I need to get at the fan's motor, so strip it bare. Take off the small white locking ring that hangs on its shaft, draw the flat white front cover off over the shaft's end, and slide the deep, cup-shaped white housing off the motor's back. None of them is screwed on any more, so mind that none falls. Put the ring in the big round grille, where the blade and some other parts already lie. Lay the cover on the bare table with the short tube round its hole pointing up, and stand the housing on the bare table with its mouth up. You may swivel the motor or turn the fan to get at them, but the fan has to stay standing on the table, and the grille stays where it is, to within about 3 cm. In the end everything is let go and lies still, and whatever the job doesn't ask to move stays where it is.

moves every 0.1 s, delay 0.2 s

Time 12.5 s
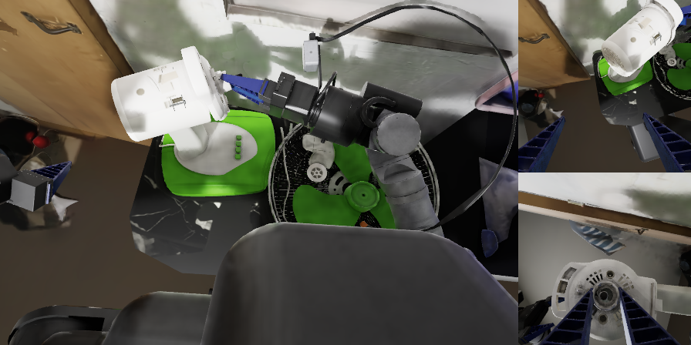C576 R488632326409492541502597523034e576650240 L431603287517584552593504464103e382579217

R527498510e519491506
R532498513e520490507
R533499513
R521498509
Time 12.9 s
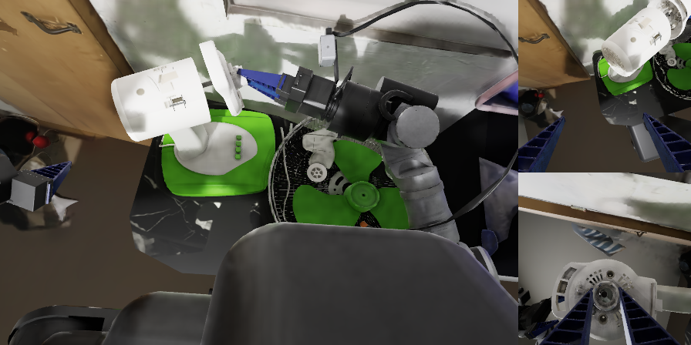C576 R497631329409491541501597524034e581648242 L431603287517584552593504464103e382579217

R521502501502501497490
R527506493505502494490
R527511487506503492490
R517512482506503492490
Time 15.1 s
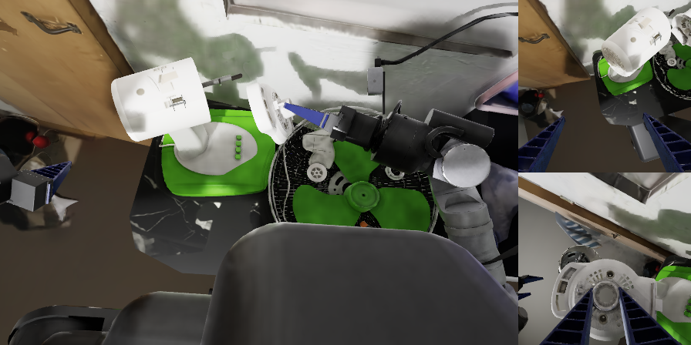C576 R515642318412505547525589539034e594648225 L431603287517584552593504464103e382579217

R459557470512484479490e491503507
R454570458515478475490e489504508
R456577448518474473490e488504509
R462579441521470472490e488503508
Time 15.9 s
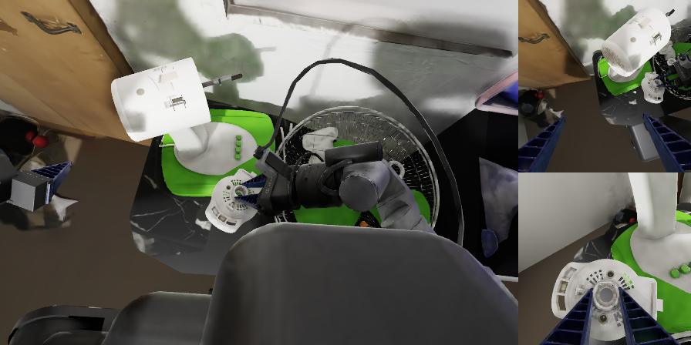C576 R490691288414550509531538587034e587650230 L431603287517584552593504464103e382579217

R501536468512477487490e492501506
R501520481507486493490e496501503
R501508492502495498490e499500501
hold
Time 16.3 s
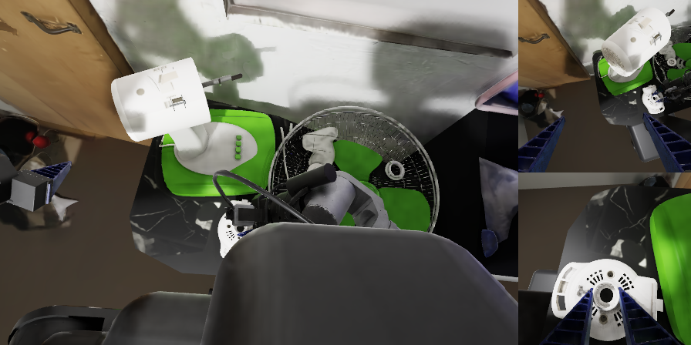C576 R489713268431572490495510599034e583651232 L431603287517584552593504464103e382579217

hold
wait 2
R500507500e498501500
R500520500e495503497
R500523498e493503496
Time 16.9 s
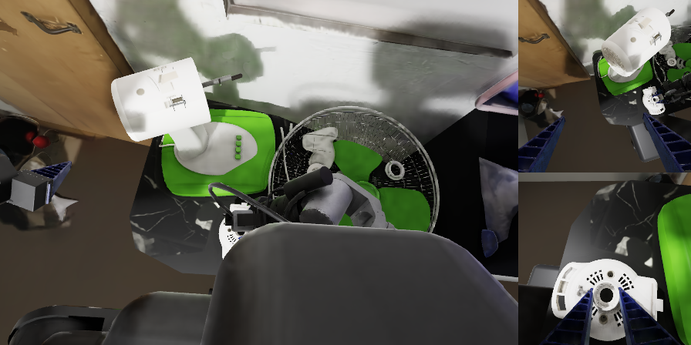C576 R489715267432573489492508599034e583651232 L431603287517584552593504464103e382579217

R500513497e497502497
R499503498
R498499499
hold
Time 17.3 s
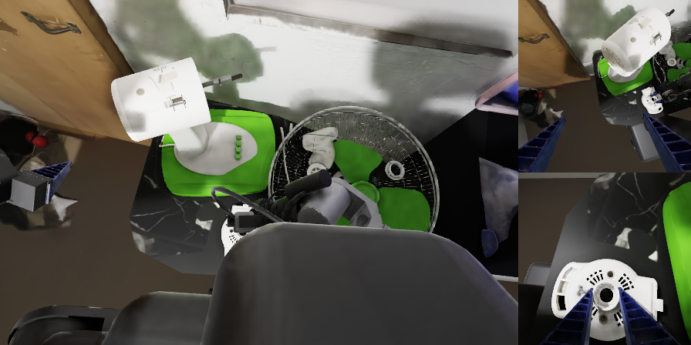C576 R490721267432573489492508599034e582652232 L431603287517584552593504464103e382579217

hold
hold
R499500499500500500514
R499500499500500500512
R500500500500500500509
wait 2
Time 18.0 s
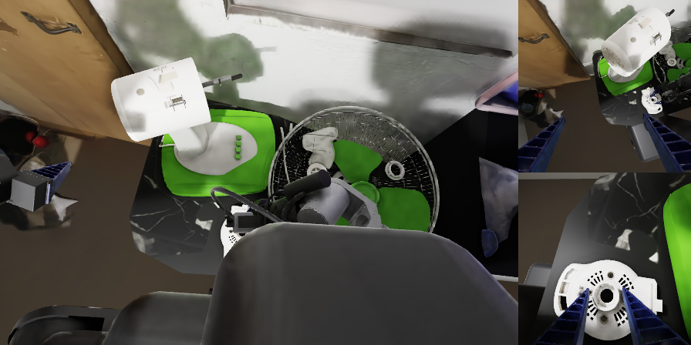C576 R489721267432573489492508599044e582652232 L431603287517584552593504464103e382579217

hold
R504488501
R507476501
R511464503501500500507
R514457504501499500507e524487510
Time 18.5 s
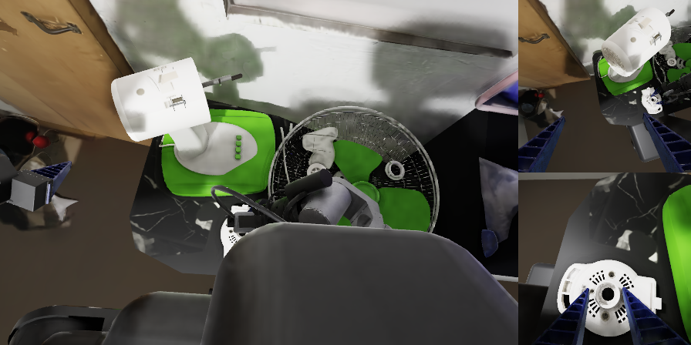C576 R490718267432573488493509599044e583651232 L431603287517584552593504464103e382579217

R509472504e516490509
R503491503
hold
hold
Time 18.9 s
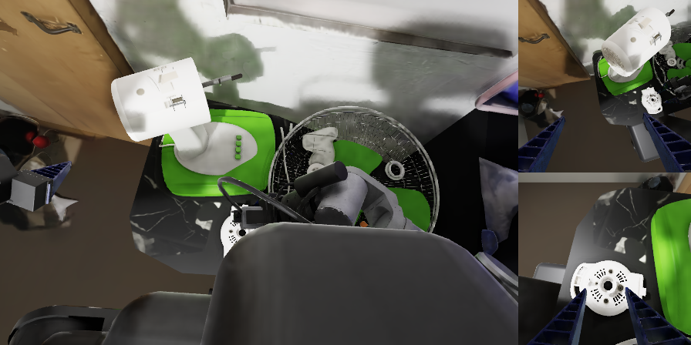C576 R494706268432573488492508599051e589648234 L431603287517584552593504464103e382579217

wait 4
L501500501500501500500e500499502
L505500503499504501500e500494507
L511500507497507503500e501487516
L516502509495510505500e503481524
L520503511494513506500e505478529
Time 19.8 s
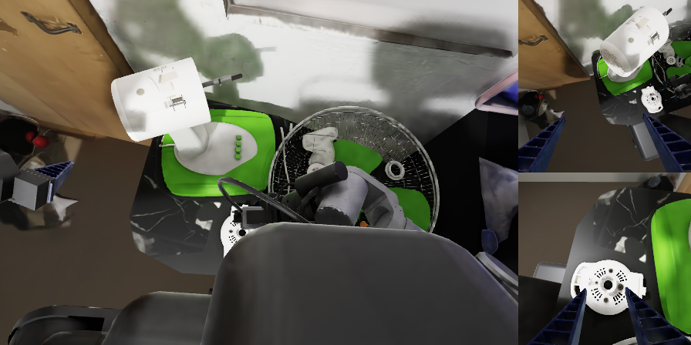C576 R494706268433573488492508599051e589648234 L433603288518585550592504460103e383577219

L523504512493514507500e509474532
L525506513493515508500e513471535
L526508513492516510500e519469537
L525510513491515512500e525466538
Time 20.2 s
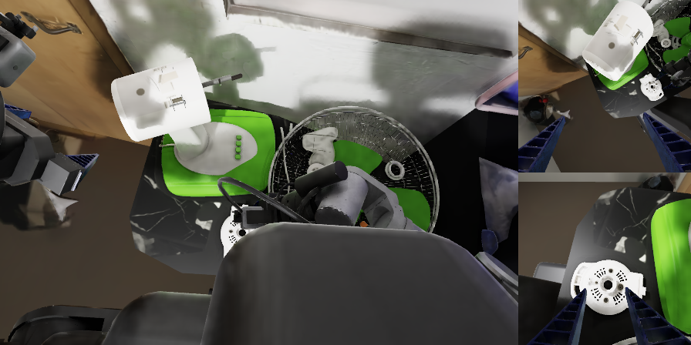C576 R494705268433573488492508599051e589648234 L442605293518590539581509443103e386567231

L523513513491515513500e530466537
L520514513492514514500e535467534
L517514514493512516500e540469531
L514513514494511516500e544471528
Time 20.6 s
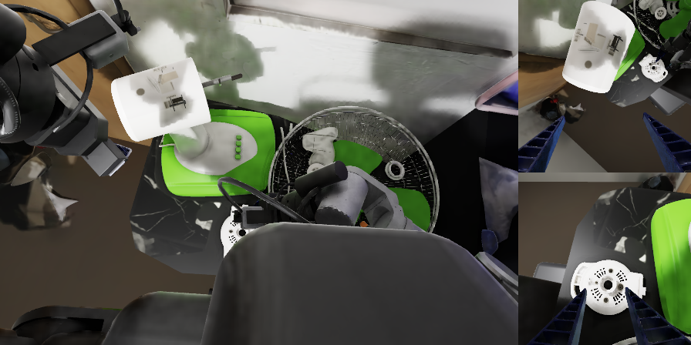C576 R494705268433573488492508599051e589648234 L452609298508597525564514424103e397553247

L510513514495510516500e545474523
L506511515497509516500e545478518
L503509515498508516500e544482515
L501507514498506514500e541486511
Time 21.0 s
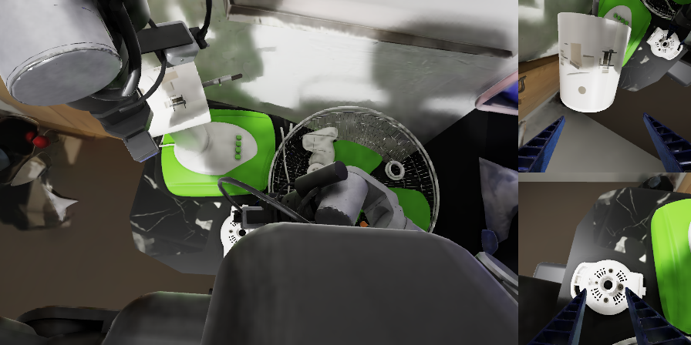C576 R494705268433573488492508599051e589648234 L458615304488598517546521413103e415542258

L500505513499505513500e536489508
L499502511500504511500e530492505
L499501509500503507500e521494502
L499500506501501504500e512497501
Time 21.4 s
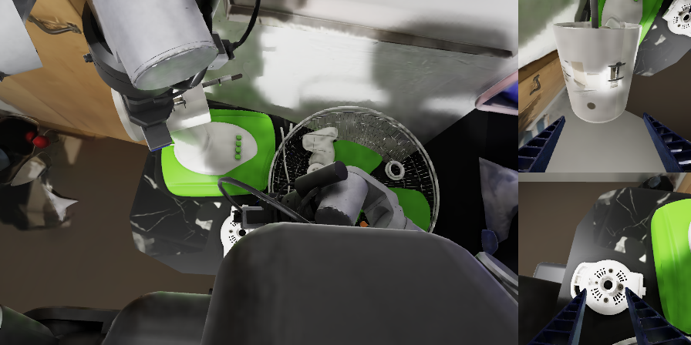C576 R494705268433573488492508599051e589648234 L458618309470594517532527409103e431536262

L499500502e504499500
hold
hold
hold
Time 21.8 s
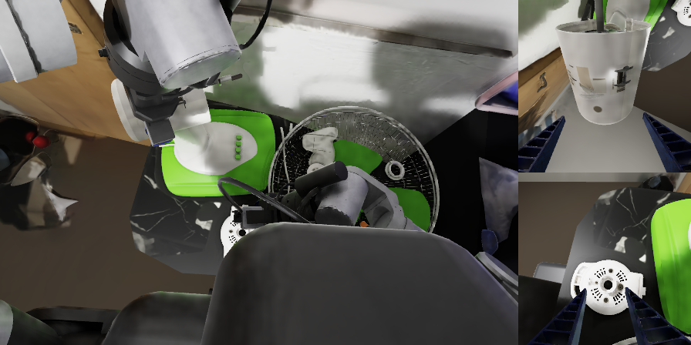C576 R494705268433573488492508599051e589648234 L458618311465592518529529409103e436535263

hold
L495512503e497504504
L487534505e492511511
L484540502e491512512
L491523498e495507506
L498506498
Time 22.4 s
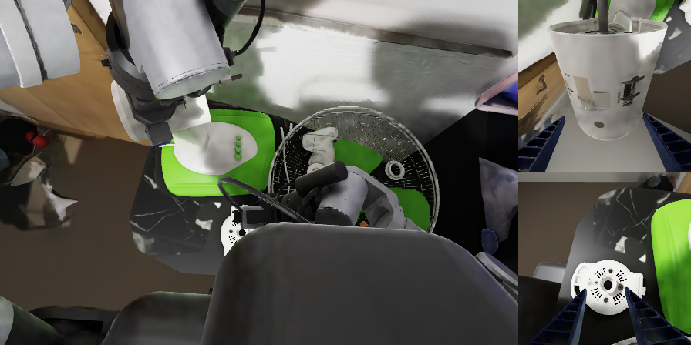C576 R494705268433573488492508599051e589648234 L455626313465592519529530409103e434537265

hold
hold
hold
hold
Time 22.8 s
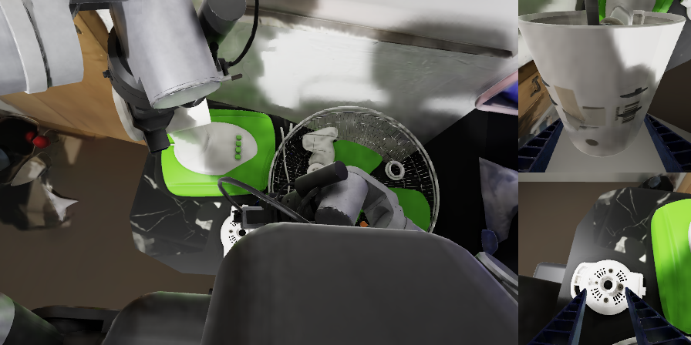C576 R494705268433573488492508599051e589648234 L454630312465592518529529409103e434538267

L500500500500501500460
L499500500499501500460
L500500500499500500460
L500500500500499500460
L500500500500500500460
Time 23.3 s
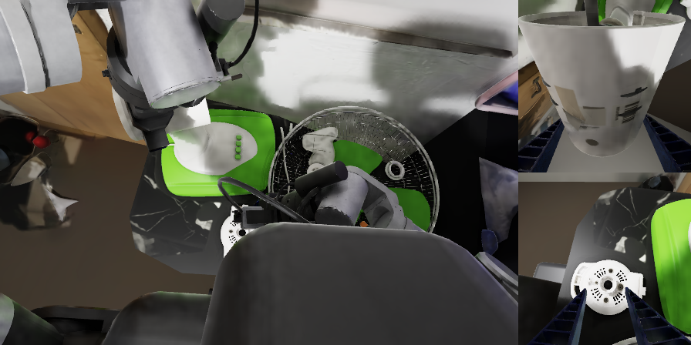C576 R494705268433573488492508599051e589648234 L454630312465592518529529409100e433538266

hold
hold
L497500499e495501499
L488499496e485503497
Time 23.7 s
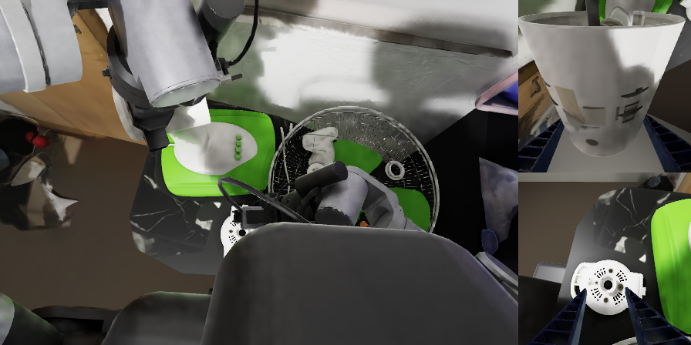C576 R494705268433573488492508599051e589648234 L454630312465592518529529409101e433538266

L477498492e472506493
L469498489e462511489
L464498487500500499490e455515485
L461498486501500498490e451519480
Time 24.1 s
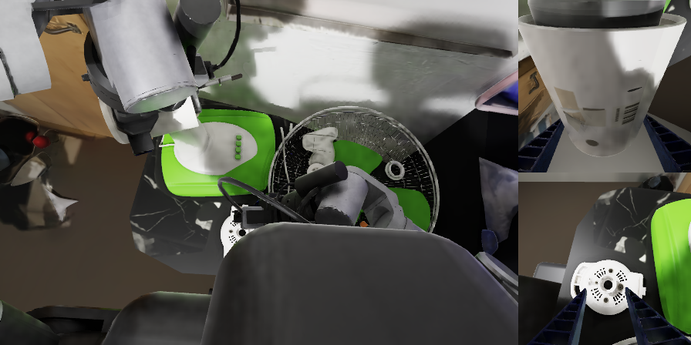C576 R494705268433573488492508599051e589648234 L447629310465592518529529409101e425541264

L460499485503500499490e452523476
L462501484504499500490e456525474
L466502484504499500490e463525474
L471501486504498500490e470523475
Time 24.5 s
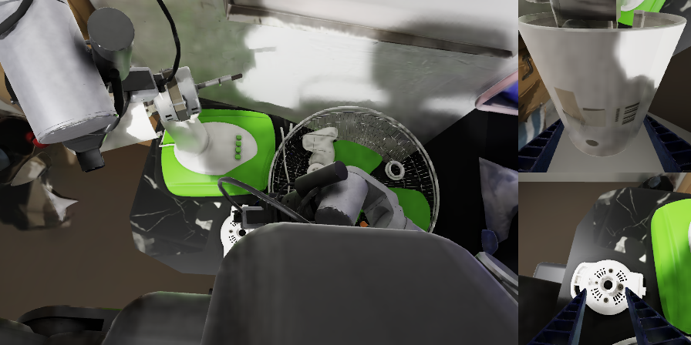C576 R494705268433573488492508599051e589648234 L430628305466592521530531410101e406549256

L479501489504498500490e478519480
L488500494e488512487
L495500498e495504494
hold
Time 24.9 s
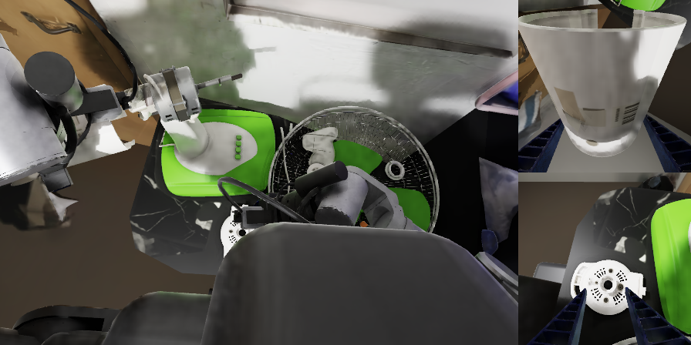C576 R494705268433573488492508599051e589648234 L419629300465591525532536412100e394557247

hold
hold
hold
L500502501501500499490e498502498
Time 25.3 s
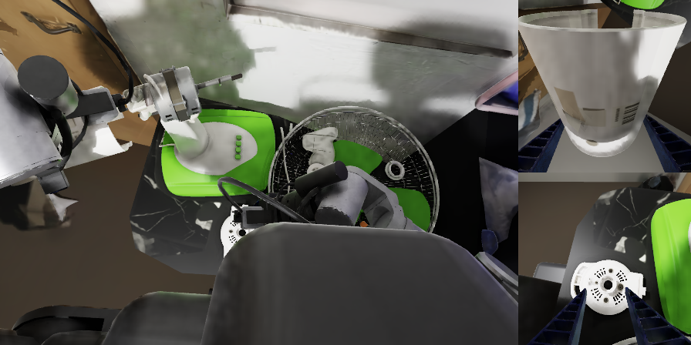C576 R494705268433573488492508599051e589648234 L418629299465590525532536412100e393558246

L498508503502498496490e494507494
L496517505503496492490e489513489
L493526506504494488490e486519482
L490533506505492486490e483524476
L488538506506491484490e483529471
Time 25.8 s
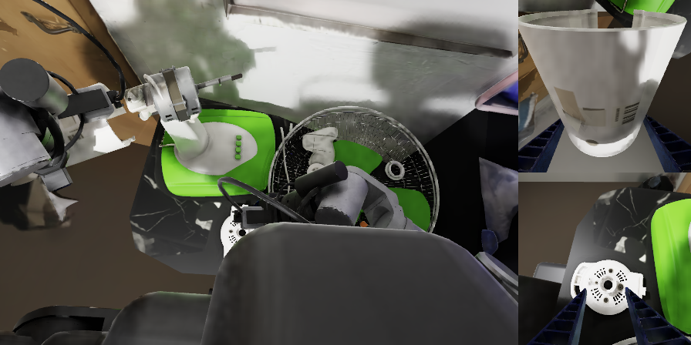C576 R494705268433573488492508599051e589648234 L417634301473592528538537415100e390563242

L488543504507490482490e484536465
L489545502509489481490e487539459
L490547498510489481490e492540454
L492548493511488482490e498541450
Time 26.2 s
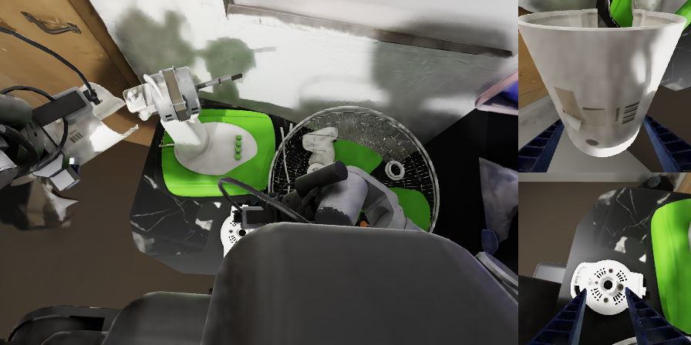C576 R494705268433573488492508599051e589648234 L413650305492593536557534426100e384576229

L495546489512488482490e505541447
L500542485512489482490e512540446
L504538483512488484490e519538447
L509532482513488485490e525535449
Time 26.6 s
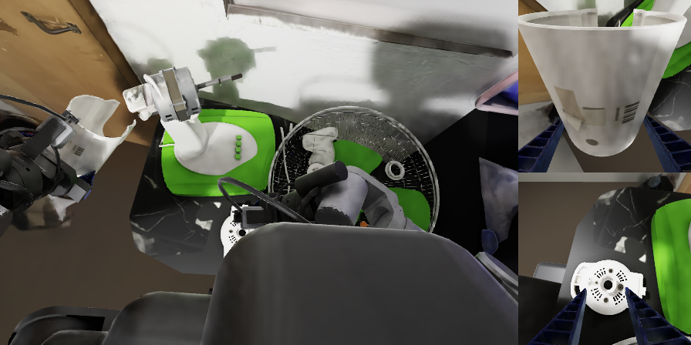C576 R494705268433573488492508599051e589648234 L410668303508584553577529443100e384593208

L515525482514490486490e531530452
L517518483514490488490e534526456
L518512485513491489490e536522462
L520506487512492490490e535518468
